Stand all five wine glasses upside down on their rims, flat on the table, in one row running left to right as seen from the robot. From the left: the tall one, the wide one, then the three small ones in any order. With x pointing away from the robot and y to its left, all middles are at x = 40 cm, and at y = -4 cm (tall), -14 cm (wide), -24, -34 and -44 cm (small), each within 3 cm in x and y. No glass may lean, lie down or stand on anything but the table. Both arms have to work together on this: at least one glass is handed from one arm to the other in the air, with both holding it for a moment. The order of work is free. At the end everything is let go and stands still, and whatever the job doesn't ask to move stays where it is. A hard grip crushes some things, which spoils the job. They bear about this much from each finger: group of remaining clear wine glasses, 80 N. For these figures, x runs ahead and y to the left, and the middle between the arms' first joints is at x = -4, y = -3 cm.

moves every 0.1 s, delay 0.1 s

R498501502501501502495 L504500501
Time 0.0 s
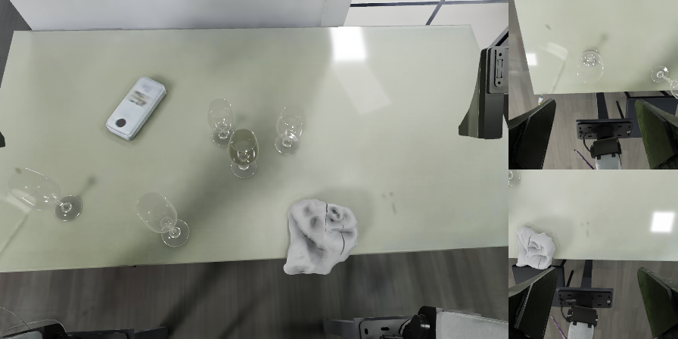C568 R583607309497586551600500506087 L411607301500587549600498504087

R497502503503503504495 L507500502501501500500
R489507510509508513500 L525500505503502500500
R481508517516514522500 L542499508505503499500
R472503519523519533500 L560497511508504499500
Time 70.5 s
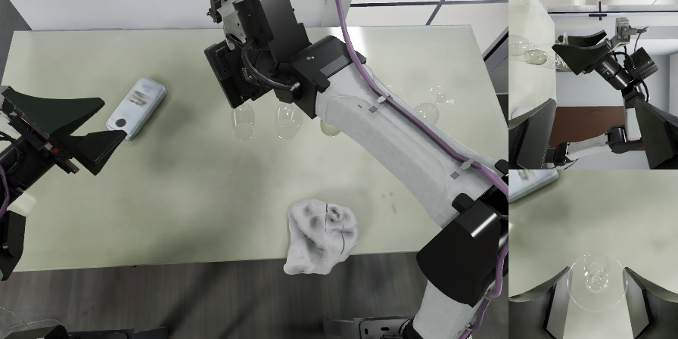C568 R494638348455565562580499560055 L451615316563499578499400500086

R503504496
R504504495
R503504496
R503504496
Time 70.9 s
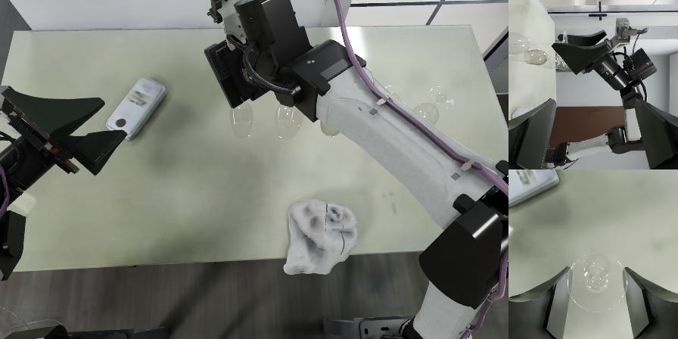C568 R494638348454564562580499560055 L451615316563499578499400500086

R503504496
R503504496
R502504496
R503504496
R503503497498500499528
R503503497498500499528
R502503497498500499525
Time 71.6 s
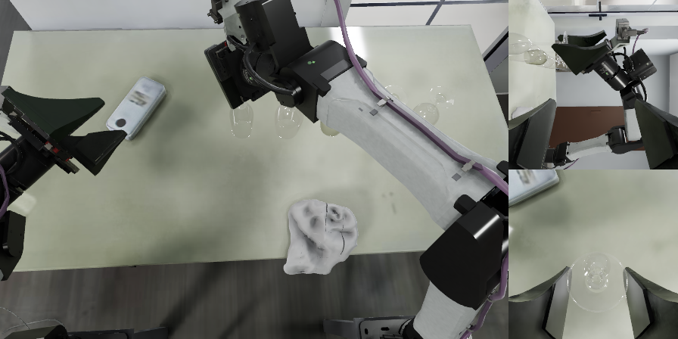C568 R495640347456566560580499560080 L451615316563499578499400500086

R497495501
R495490505503500503500
R495490506503500503500
R496490506503500503500
R497487504503500503500
R498485502503500503500
R510473492503502503500
R523461483503504503500
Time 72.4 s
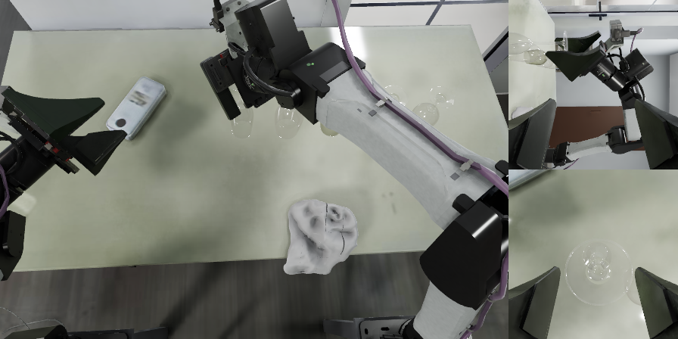C568 R496641346457568559580499560082 L451615316563499578499400500086

R549452471503509502500
R572453464501515501500
R587468465499521500500
R591483469497525500500
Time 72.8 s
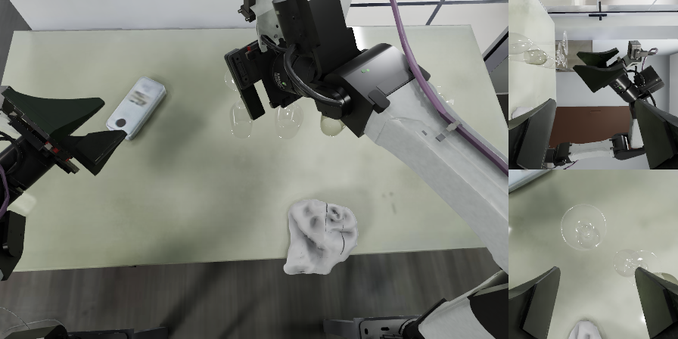C568 R513623337460562567585499552082 L451615316563499578499400500086

R589497470495526499500
R587501471495526499500
R586501471495525499500
R585500470496525500500
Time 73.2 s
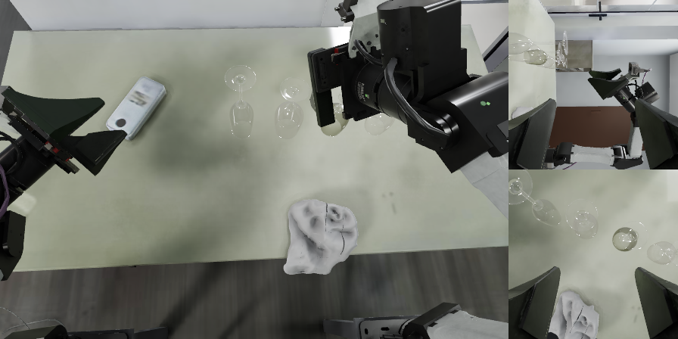C568 R541619329478563575596498529082 L451615316563499578499400500086

R585503470496525500500
R583507469496524500500
R580511469495523500500
R575512469495521500500
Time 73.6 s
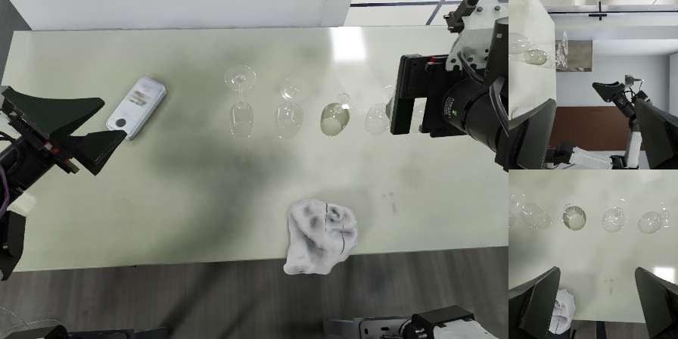C568 R570617321501562579600499500082 L451615316563499578499400500086

R558511474495515500500
R542511479496510501500
R519510487496503501500
R506511491496499502500
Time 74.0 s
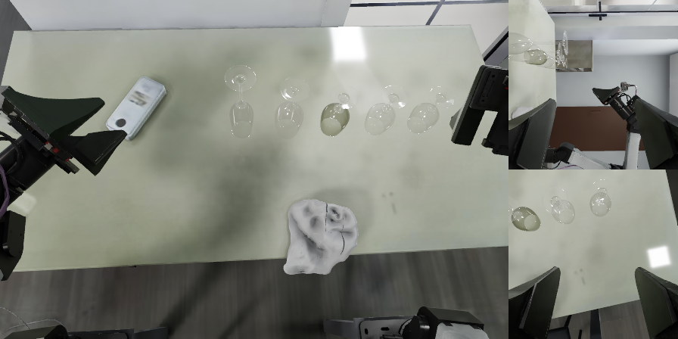C568 R589617315517563576598497481082 L451615316563499578499400500086

R497509495497497502500
R497509495497497502500
R497508496497498502500
R497508496497498502500
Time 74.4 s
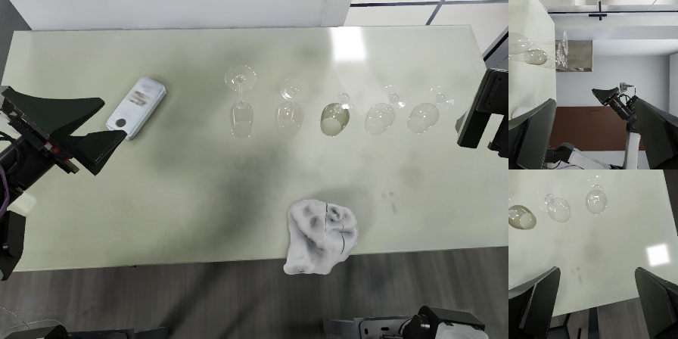C568 R589617315516563576598497482082 L451615316563499578499400500086

R497508496497498502500
R497508496498498502500
R498507496
R498505497
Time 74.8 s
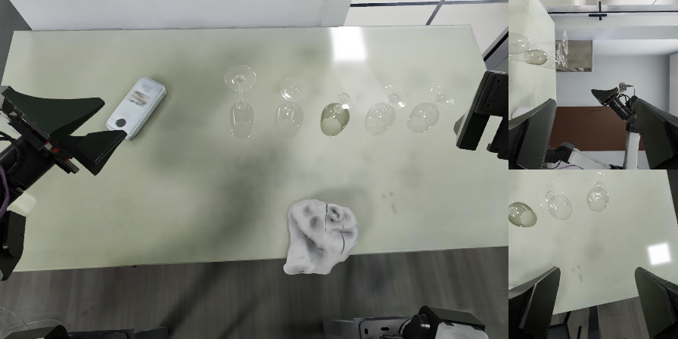C568 R588619314514565575599498483082 L451615316563499578499400500086

hold
hold
hold
hold
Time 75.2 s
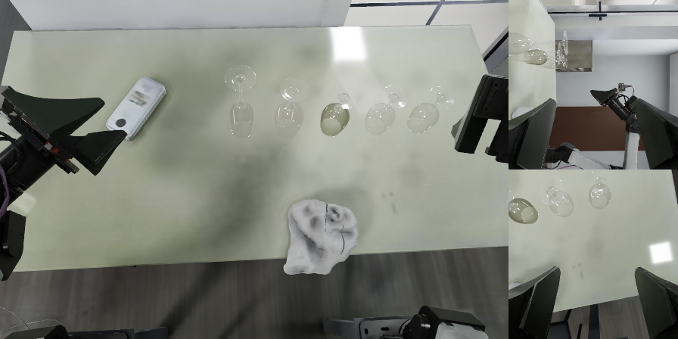C568 R588619314513565575599499484082 L451615316563499578499400500086

hold
hold
hold
hold
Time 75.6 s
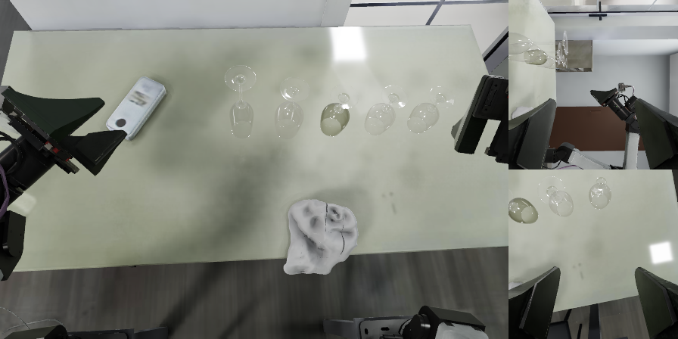C568 R588619314513565575599499484082 L451615316563499578499400500086

hold
hold
hold
hold
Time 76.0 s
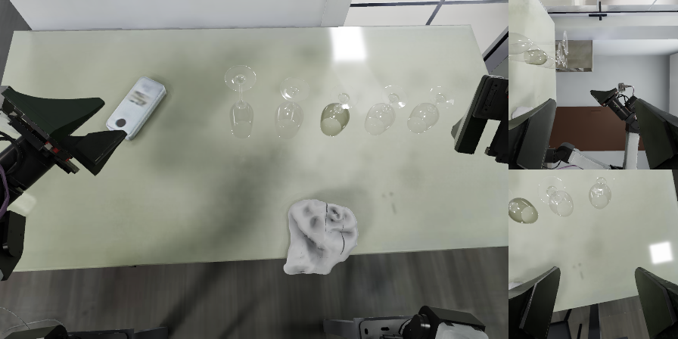C568 R588619314513565575599499484082 L451615316563499578499400500086

hold
hold
hold
hold
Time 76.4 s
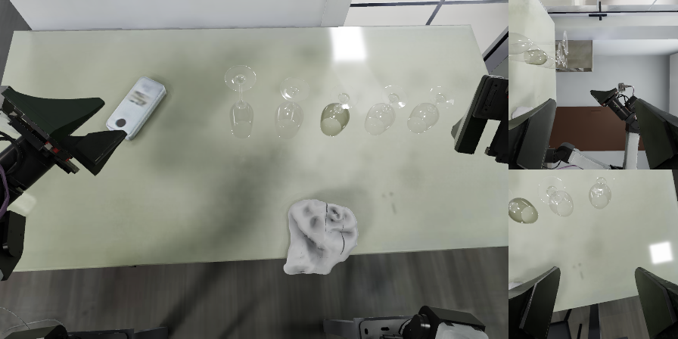C568 R588619314513565575599499484082 L451615316563499578499400500086

done
